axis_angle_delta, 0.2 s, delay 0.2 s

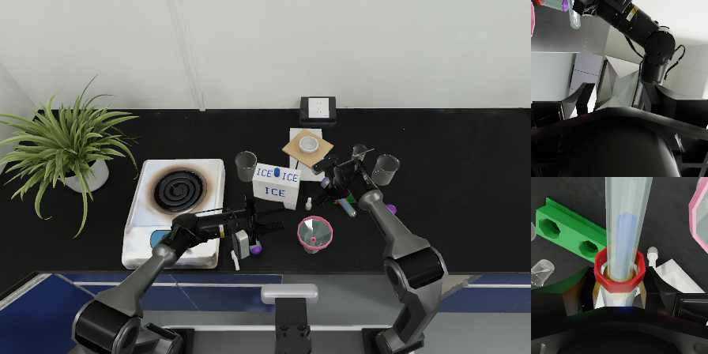R 402 -185 167, 33 -4 -94, -47 86 -20, 39. L 248 -3 308, 19 -98 -6, 26 -1 97, 52. Camera -117 17 998, 57 1 -82, 0 -100 -2

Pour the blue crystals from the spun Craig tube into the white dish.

right position: -0.5 5.6 2.9; rotation: 0.83 0.01 -0.56 29.4; gripper: 0.0
left position: 0.0 0.0 0.0; rotation: 0.37 0.11 -0.92 0.1; gripper: 5.3
